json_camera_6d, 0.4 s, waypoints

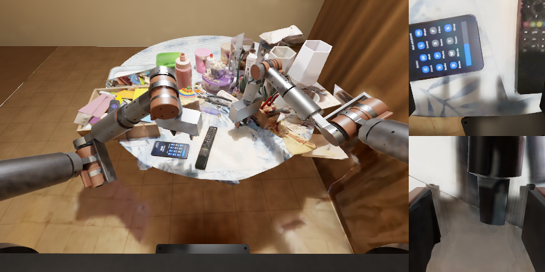R 176 -64 852, -3 57 82, 84 -42 33, 40. L -76 -8 644, 5 41 91, 96 23 -16, 60. Base. Head 0 54. Camera 662, 1 -61 -80
{"right": {"position": [0.176, -0.064, 0.852], "rotation": [-0.534, -0.705, 0.467, 0.845, -0.424, 0.327], "gripper": 0.040}, "left": {"position": [-0.076, -0.008, 0.644], "rotation": [0.276, -0.881, 0.384, 0.960, 0.231, -0.158], "gripper": 0.060}, "base": [0.000, 0.000, 0.000], "head": [0.000, 0.948]}

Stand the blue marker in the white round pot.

{"right": {"position": [0.168, -0.081, 0.862], "rotation": [-0.531, -0.749, 0.396, 0.844, -0.424, 0.328], "gripper": 0.039}, "left": {"position": [-0.076, -0.009, 0.643], "rotation": [0.261, -0.887, 0.382, 0.964, 0.219, -0.149], "gripper": 0.060}, "base": [0.000, 0.000, 0.000], "head": [0.000, 0.946]}
